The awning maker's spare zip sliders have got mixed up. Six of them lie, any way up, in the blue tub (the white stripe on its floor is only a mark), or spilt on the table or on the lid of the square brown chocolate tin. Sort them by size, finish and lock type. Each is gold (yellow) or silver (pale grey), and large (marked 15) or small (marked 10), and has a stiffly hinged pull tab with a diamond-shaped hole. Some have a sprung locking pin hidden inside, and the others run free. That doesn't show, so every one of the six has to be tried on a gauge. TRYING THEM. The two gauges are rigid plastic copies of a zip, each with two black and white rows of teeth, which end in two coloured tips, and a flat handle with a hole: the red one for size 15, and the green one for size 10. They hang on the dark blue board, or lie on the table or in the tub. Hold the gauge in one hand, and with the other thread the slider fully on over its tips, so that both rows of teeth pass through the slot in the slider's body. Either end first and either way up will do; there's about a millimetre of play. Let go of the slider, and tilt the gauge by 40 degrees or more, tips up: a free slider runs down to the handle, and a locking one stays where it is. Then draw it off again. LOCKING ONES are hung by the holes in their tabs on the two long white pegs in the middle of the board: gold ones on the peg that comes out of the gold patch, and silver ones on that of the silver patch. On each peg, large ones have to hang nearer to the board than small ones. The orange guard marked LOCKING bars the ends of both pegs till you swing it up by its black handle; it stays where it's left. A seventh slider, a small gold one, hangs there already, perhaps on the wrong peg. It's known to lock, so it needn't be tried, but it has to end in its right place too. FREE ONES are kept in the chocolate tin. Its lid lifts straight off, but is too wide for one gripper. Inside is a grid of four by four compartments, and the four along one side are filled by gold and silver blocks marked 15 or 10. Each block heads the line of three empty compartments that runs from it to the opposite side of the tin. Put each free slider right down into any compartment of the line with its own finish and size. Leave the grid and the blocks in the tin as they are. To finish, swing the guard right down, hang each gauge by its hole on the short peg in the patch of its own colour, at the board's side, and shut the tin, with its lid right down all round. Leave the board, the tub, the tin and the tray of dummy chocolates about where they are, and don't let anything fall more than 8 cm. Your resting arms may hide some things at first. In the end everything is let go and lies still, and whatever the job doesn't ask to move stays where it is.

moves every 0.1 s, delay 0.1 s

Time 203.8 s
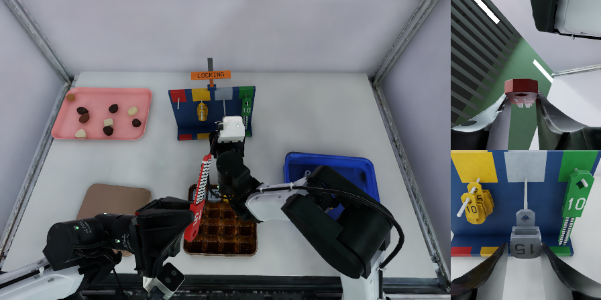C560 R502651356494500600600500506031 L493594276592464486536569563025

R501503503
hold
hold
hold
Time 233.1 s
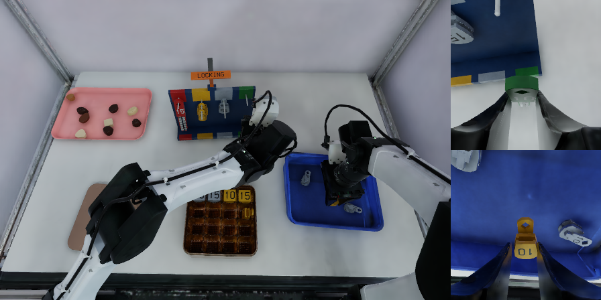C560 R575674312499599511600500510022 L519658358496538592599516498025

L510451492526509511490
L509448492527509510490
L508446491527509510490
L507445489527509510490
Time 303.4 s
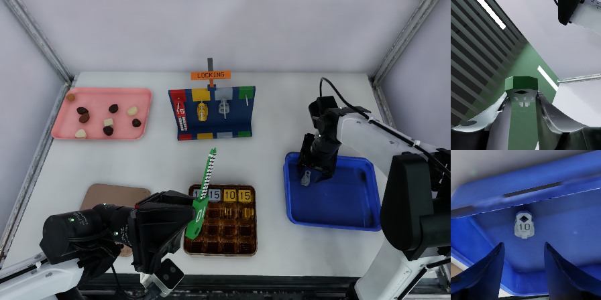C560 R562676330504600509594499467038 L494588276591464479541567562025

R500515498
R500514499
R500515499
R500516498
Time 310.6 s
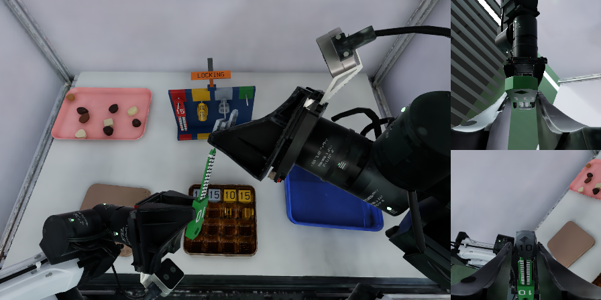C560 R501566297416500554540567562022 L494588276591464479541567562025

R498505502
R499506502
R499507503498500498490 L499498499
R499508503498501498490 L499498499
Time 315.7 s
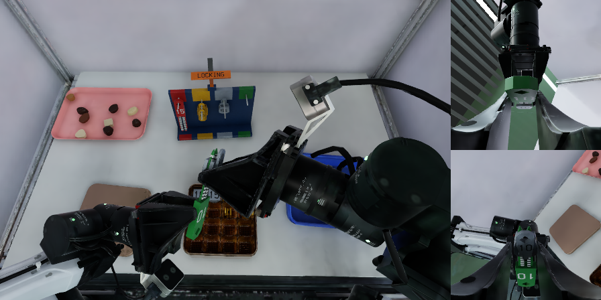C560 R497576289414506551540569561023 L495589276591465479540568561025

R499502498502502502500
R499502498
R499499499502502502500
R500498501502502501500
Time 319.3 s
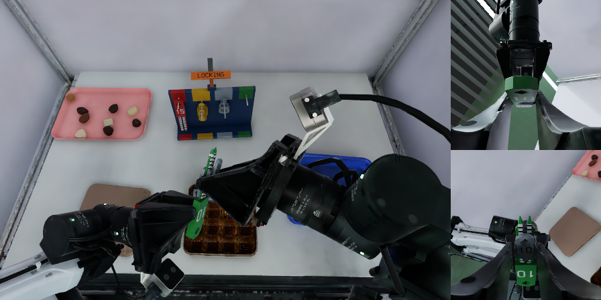C560 R496578287415503553541568561023 L494588276591464479540567562025

R500501500500500500479
R502496505500501501507
R504490509
R506483515
R508475521
R509472523
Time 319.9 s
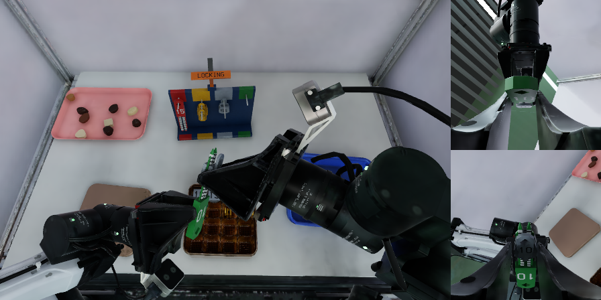C560 R497575290415503553541568561023 L494589276591464479541568562025

R507476521
R505483516
R502491512498497498500
R499499508497496497500
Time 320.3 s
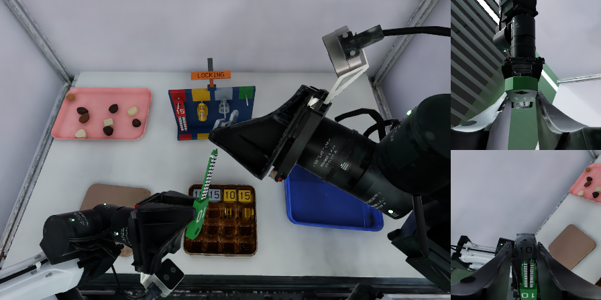C560 R501564297417498556540568562023 L494588276591464479541567562025

R498504506496496496500
R498504506496497496500
R499503506497497497500
R500504507498499496490
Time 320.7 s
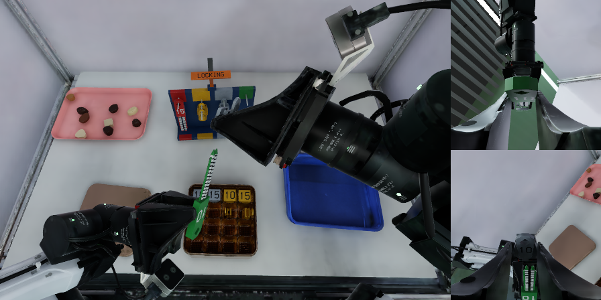C560 R502562299416499555540568562023 L494588276591464479541567562025

R500505509499501495490
R500513515500506492490
R501521521501509490490
R501535528502513488490
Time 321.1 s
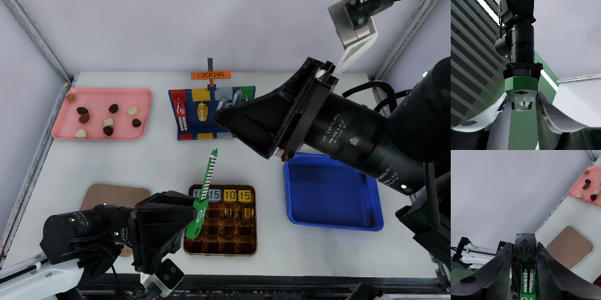C560 R502561301417500556542566563023 L494588276591464479541567562025

R502545533503516487490
R500553534503516487490
R499555533503515487490
R500548531506515489490
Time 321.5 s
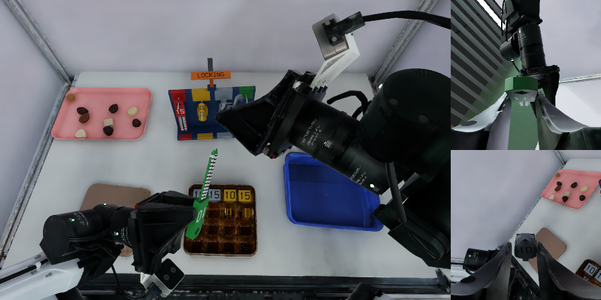C560 R503572308425508566557558558023 L494588276591464479541567562025

R501543530507515491490
R500533523506512494490
R500533523506511494490
R500533524507511494490
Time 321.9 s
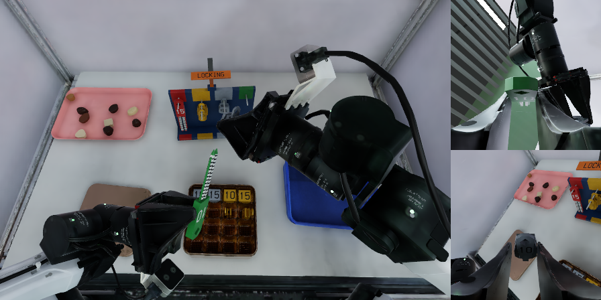C560 R503585315434512574569550553023 L494588276591464479541567562025

R499541527507512493490
R498537522504510493490
R497538522504511493490
R498537523505511494490
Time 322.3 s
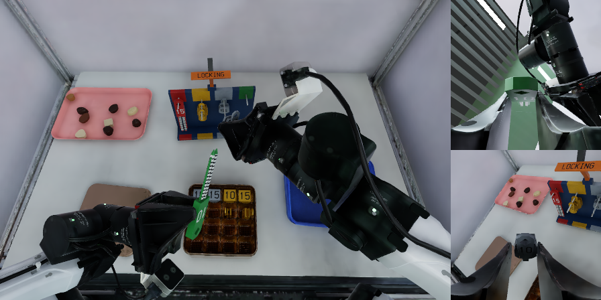C560 R504594321442512580576542549023 L494588276591464479541567562025

R499544525506512493490
R499540521504510494490
R499539521504510493490
R499536520506510494490
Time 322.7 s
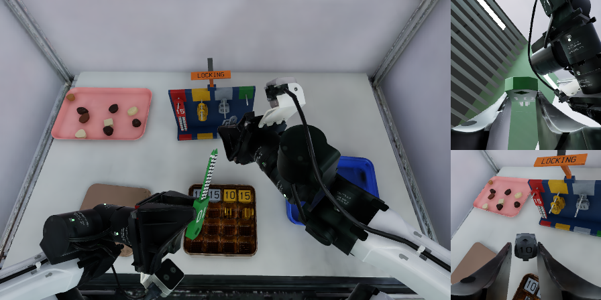C560 R503605326450513586583535543023 L494588276591464479541567562025

R499541522507512493490
R500539518504510494490
R501539518504510494490
R502536519505511494490
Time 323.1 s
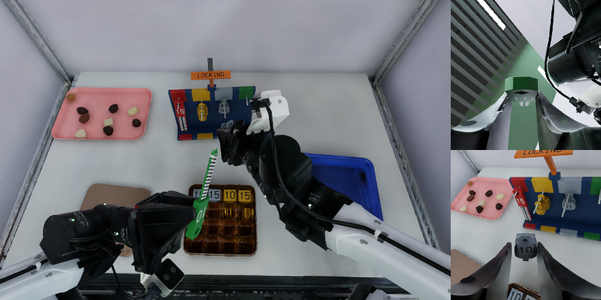C560 R502616332458512590589527538023 L494588276591464479541567562025

R502540522507512494490
R501538517504510494490
R502540517504510493490
R503536517506511494490
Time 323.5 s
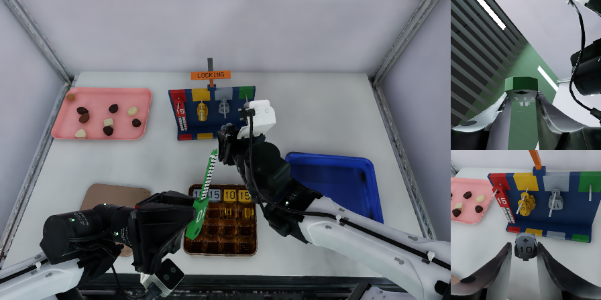C560 R502627338467511594593520531023 L494588276591464479541567562025

R502539521507512494490
R503538515504510494490
R504537516504511493490
R505531517506512493490
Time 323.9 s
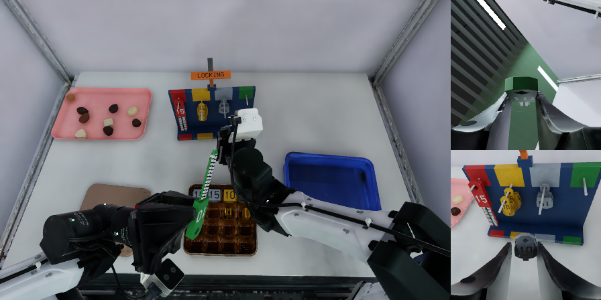C560 R502637344476508597597512523023 L494588276591464479541567562025

R503532520507513493490
R502528518506511494490
R500513519506509497490
R500498520506507500490
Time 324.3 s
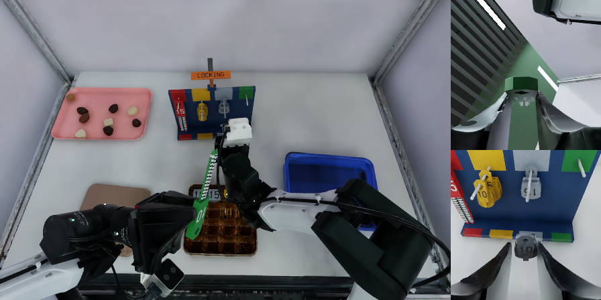C560 R503650350486507599599502514023 L494588276591464479541567562025

R499493521505505501490
R501498519503505500490
R504506516501504498490
R506510515500504498490
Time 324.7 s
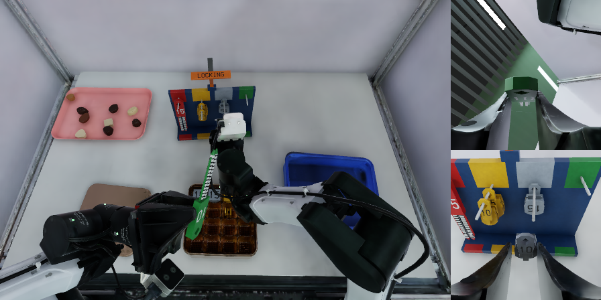C560 R500647354488502599599502512023 L494588276591464479541567562025

R506510514500504498490
R505508513500503499490
R504507513500503499490
R504507511500503499490
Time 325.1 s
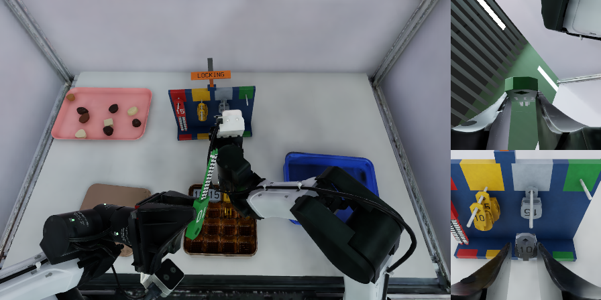C560 R500648357490501600600501510023 L494588276591464479541567562025

R504507509
R505508506
R505507505
R505506504
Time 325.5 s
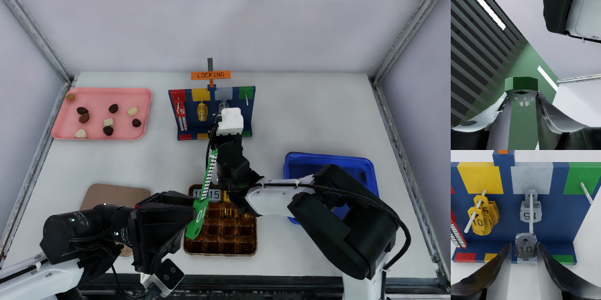C560 R500648359491501600600500509023 L494588276591464479541567562025

R505507504
R504507504
R504506504
R503504503
R502501501
hold
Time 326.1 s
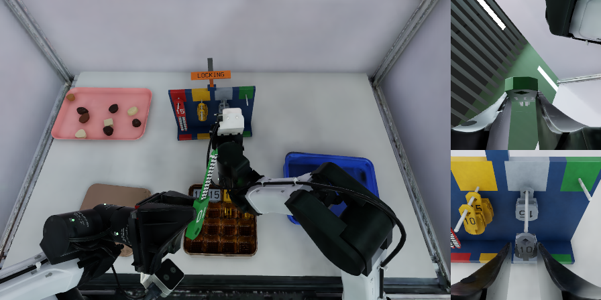C560 R502650360492502600600499508023 L494589276591464479541567562025

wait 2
R500499502
R499499504
R500499504
R500501503
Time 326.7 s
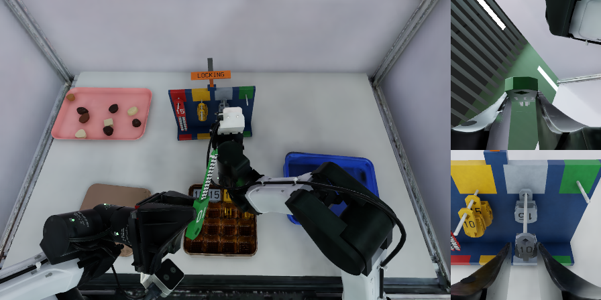C560 R502649361493501600600500507023 L494589276591464479541567562025

R500504500
R499505500
R499504499
R499504500
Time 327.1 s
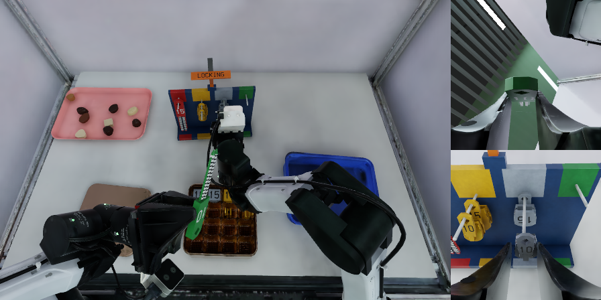C560 R502649361494500600600500506023 L494589276591464479541567562025

R499503500
R499503499
R499503499
R499502499
R500502500
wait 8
R499502499
hold
hold
hold
hold
hold
R499500501500501500490
R498501504
R498501503
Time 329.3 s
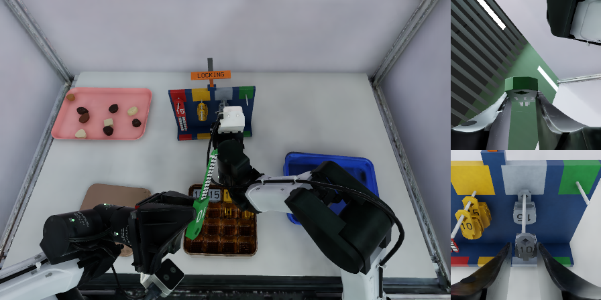C560 R502650361493501600600499507023 L494589276591464479541567562025

R498499503
R499496503
R499495502
R499495502
R499495502
R500495502
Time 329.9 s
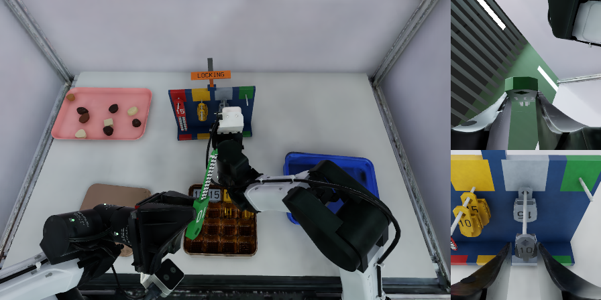C560 R502651362493502600600499507023 L494589276591464479541567562025

R500496502
R500496501
R500497501
R500497501
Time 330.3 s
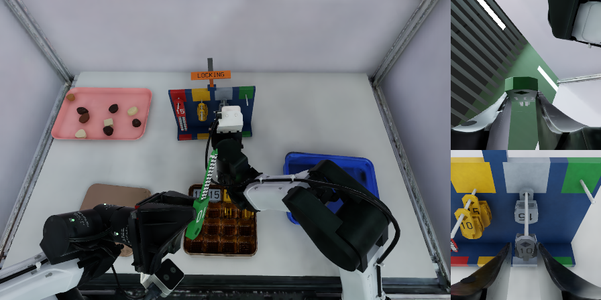C560 R501651362493502600600499507023 L494589276591464479541567562025

R501498500
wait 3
R501499502501501501490
R501498503
R501498503
R501498503
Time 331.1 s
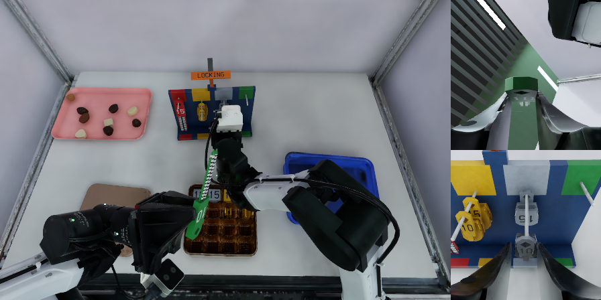C560 R501650362494501600600499506023 L494589276591464479541567562025

R502500502
R502500502
R502500502
hold
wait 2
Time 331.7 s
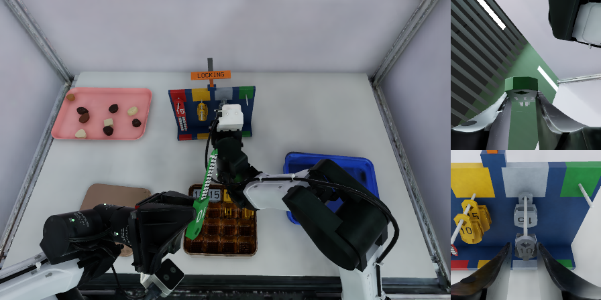C560 R501650363494501600600500506023 L494589276591464479541567562025

hold
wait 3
R500501500498500500490
R499501501495499500490
R499502501492499500490
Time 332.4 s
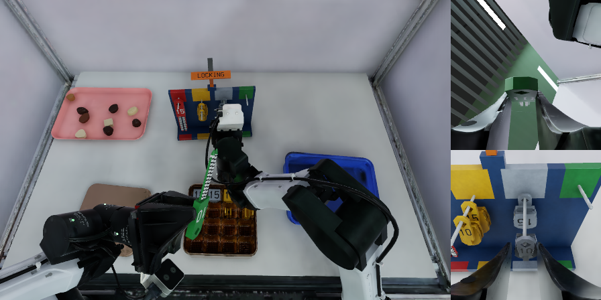C560 R501650363494501600600500506023 L494589276591464479541567562025

R500503501489499499490
R500502502491499499490
R501500503492498499490
R501500503494498499490
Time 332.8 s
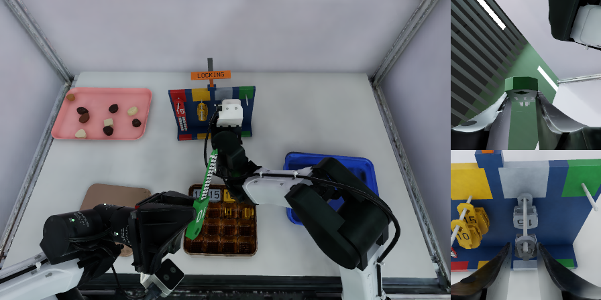C560 R501651365495506600600501505023 L494589276591464479541567562025

R501500504495498499490
R501500503496498499490
R501500505497499499490
R500500506
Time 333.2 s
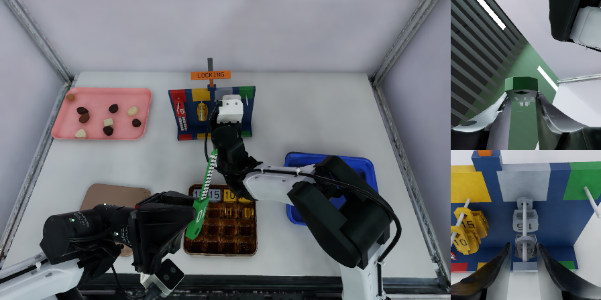C560 R501651367495509599600501505023 L494589276591464479541567562025

R500501505
R499503503
R500504501
R500504501
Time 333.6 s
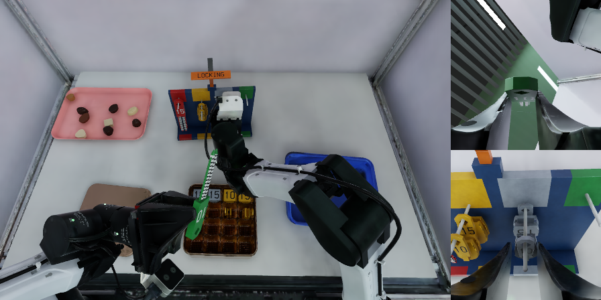C560 R501650368494509599600501506023 L494589276591464479541567562025

R500504500
R500504500
R500504500
R500503500
R500502499
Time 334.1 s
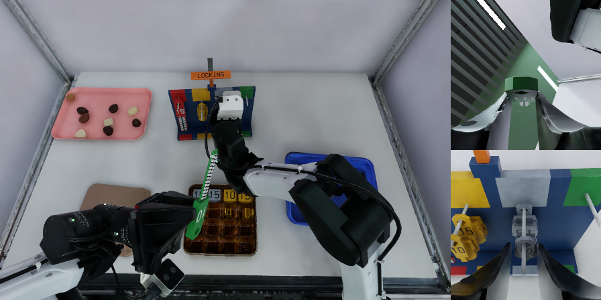C560 R501650369494510599600501506023 L494589276591464479541567562025

hold
hold
hold
R499501499500499499516 L502502505497499500490
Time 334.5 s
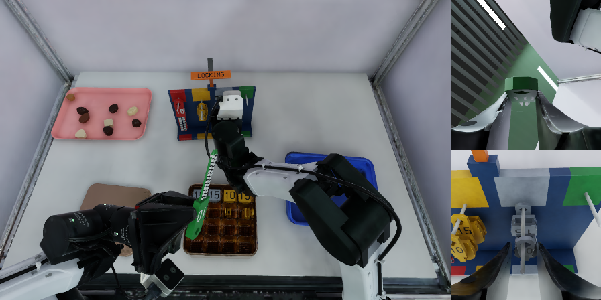C560 R501651369494511599600501506023 L494589276591464479541567562025

R499501499500499499516 L504504510494498499490
R500500489500499499514 L509506517489495497490
R501499479 L513507522485493496490
R502498465 L516506526481491495490
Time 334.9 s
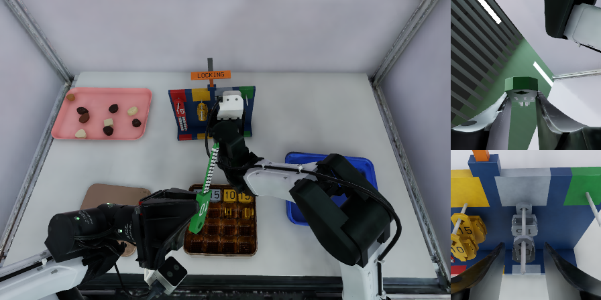C560 R502651368494511599600501506037 L496590279591463484539571559025

R503493453 L516503528478489494490
R500480462503501503500 L510499522484491495490
R512472469506507505500 L509496523485490494490
R528473476506514505500 L509495524485489493490
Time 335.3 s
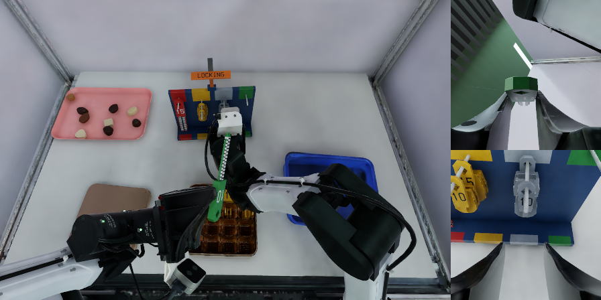C560 R502655358492516598600496509037 L501594285591459499537580547025

R536482477504516504500 L511495522486491494490
R542485485504517503500 L512494521487491493490
R544485493504517503500 L509490521488491492490
R551488499504517503500 L510491521487491492490
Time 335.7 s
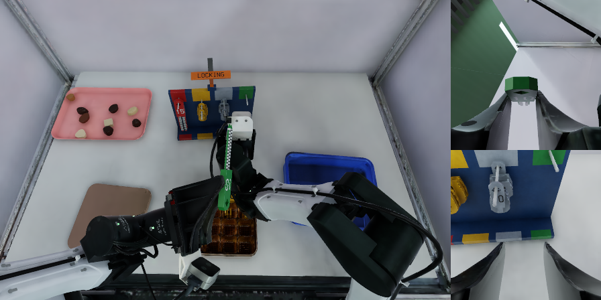C560 R510652353503514599600498497037 L504596291589457514535585538025

R545489500503514503500 L508490515490493493490
R548488504504515503500 L507490516491493493490
R547487506504514503500 L508492517490492493490
R550488507504514502500 L511494519489492493490
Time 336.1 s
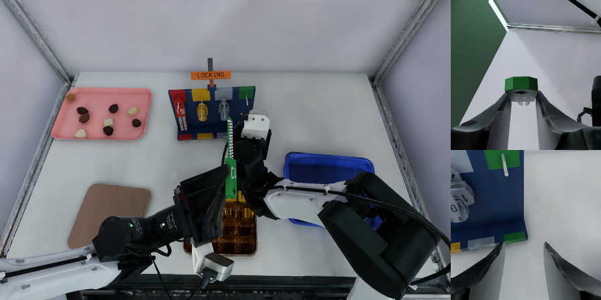C560 R521652355515514598599497486037 L506597296586456526536588531025

R544489505503512502500 L510494515491494494490
R544488505504512502500 L509494516491493493490
R543488506504511502500 L509495517490493492490
R548489508504512502500 L512496518489492492490
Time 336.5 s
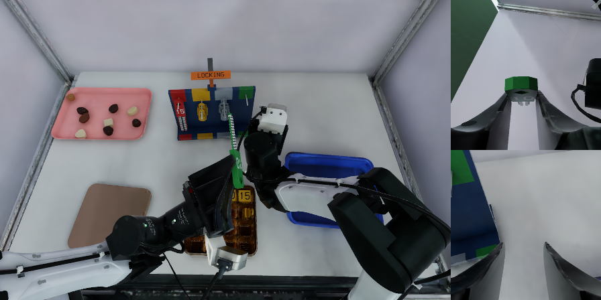C560 R533652359525514596597497475037 L508598301581456538537590525025

R541490506504510502500 L510494514491494493490
R540490506504509502500 L508493515492494492490
R538490507504508502500 L509495517491493491490
R543491509504509501500 L512498519490492491490
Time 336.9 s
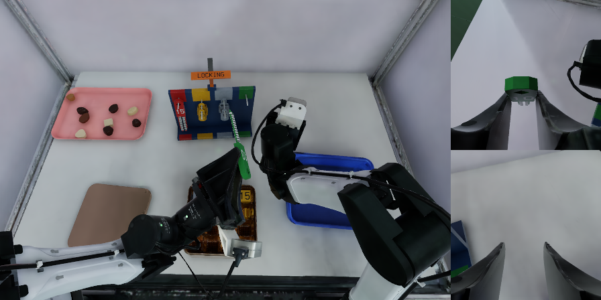C560 R546652363535513593594498465037 L511600305576457549539590518025

R537491508503508501500 L511497514492494492490
R535491509503507501500 L509495514492494491490
R533492511503506501500 L509495516492494490490
R539492515503507500500 L512497519491493490490
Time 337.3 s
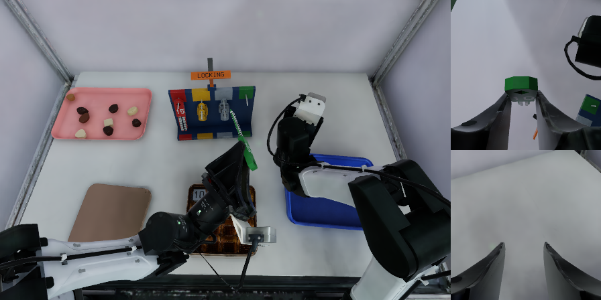C560 R558651366544513589590499456037 L513603311569459560543590513025

R533492514503506500500 L511498514493495492490
R533495514502506500500 L510499514493494491490
R532498514502505499500 L511500515493494490490
R538498516501505499500 L514502518492493489490
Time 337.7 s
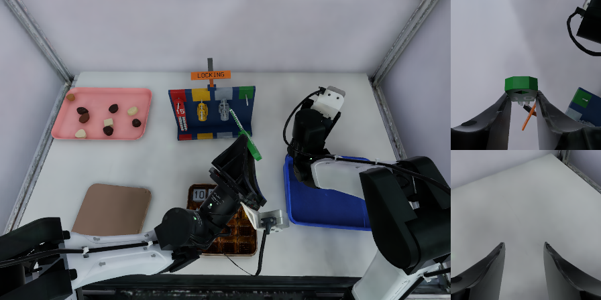C560 R570650370550512585586501449037 L515605316560460569547588509025

R533498513501505499500 L512500514493495491490
R534497512501504499500 L509499514493495490490
R533496512501504498500 L509499515493495489490
R538498514500504498500 L512502518492494488490
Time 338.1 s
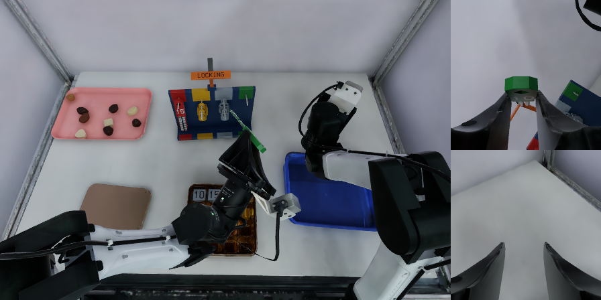C560 R582650373556512582582502443037 L517608322551463578553585506025

R533499512500504498500 L513504514494496491490
R520500507 L512508518491494489490
R504500503 L512510522489492486490
R497500502499498498500 L513513527487491483490
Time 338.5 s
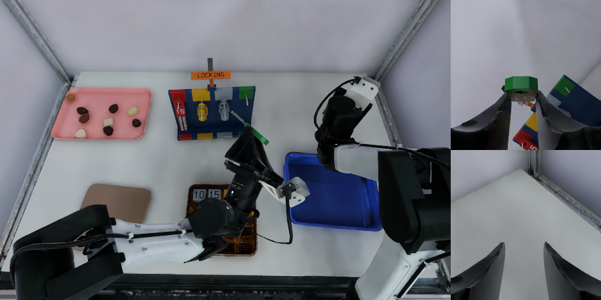C560 R592650376561511579579503439037 L518612327540465584561579504025

R496500502499498498500 L513518528485490483490
R496500502 L510522527483490483490
R497500501 L508522527483490482490
R497500501 L506522527482490481490
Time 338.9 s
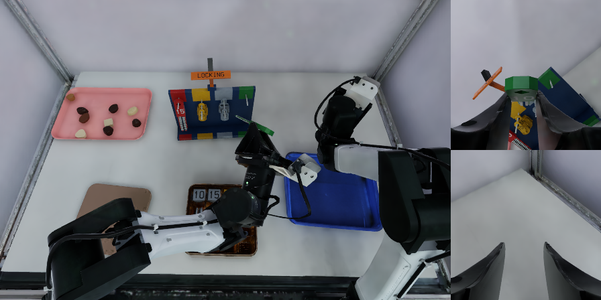C560 R592650376560511579580502439037 L521618334525472593573569501025

R497499501 L504524528482491481490
R497499501 L502526528481491482490
R497498501 L501528528481491482490
R497498501 L501529526481492483490
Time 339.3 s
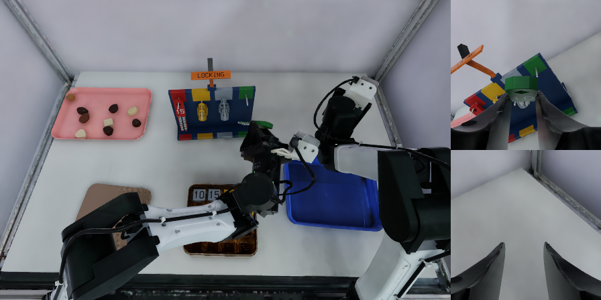C560 R592650376560512579580500440037 L522624341510485598584554500025

R498498501 L501531525480492483490
R499498501 L500533524479493483490
L500534523479493483490
L498535522478493483490
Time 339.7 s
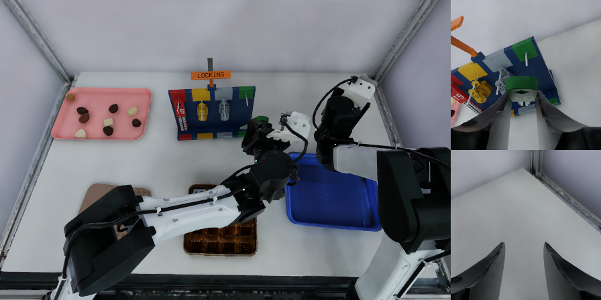C560 R591650377559512580580500440037 L521630347500501600593537500025

L497538520478494483490
L495539519477494483490
L495540517476495483490
L495538516476495483490
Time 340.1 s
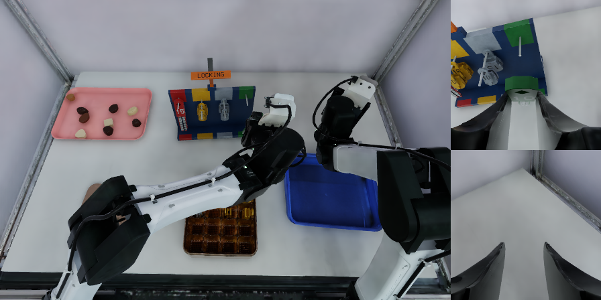C560 R591650377559511580580500440037 L519637354493519598598520503025

L495537514476495483490
L496529508481497487490
L498523509485499491490
L499516510490501495490
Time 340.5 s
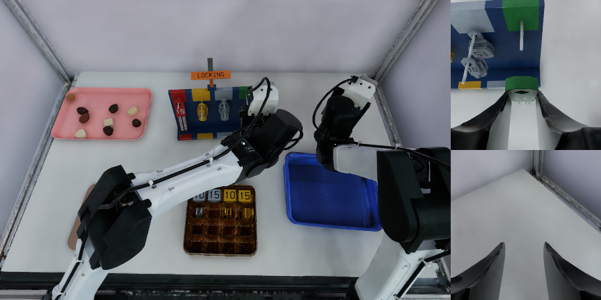C560 R591650377559511580580500440037 L517646358491536593600506508025

L503510513493502496490
L502506515495502497490
L501503514495501497490
L501502514496501498490
